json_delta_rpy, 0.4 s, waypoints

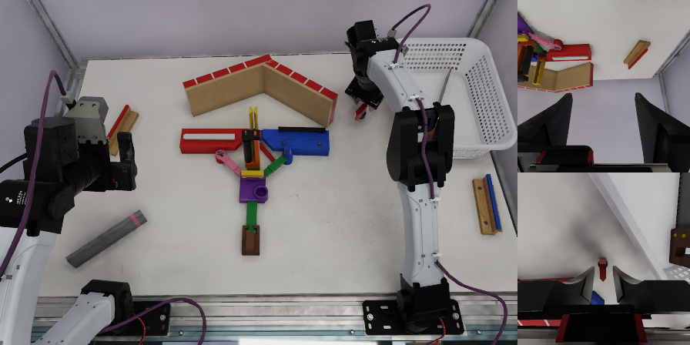R 522 -263 61, 37 -32 -87, -63 -77 1, 38. L 227 284 252, 76 -7 -64, 9 100 0, 83. Camera -177 -14 929, 50 3 -87, 0 -100 -3

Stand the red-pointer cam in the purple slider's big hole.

{"right": {"position": {"x": 2.4, "y": -1.3, "z": -8.6}, "rotation": {"roll": 0.6, "pitch": -0.7, "yaw": 0.5}}, "left": {"position": {"x": 0.1, "y": -0.1, "z": 0.2}, "rotation": {"roll": 0.0, "pitch": -0.1, "yaw": 0.0}}}
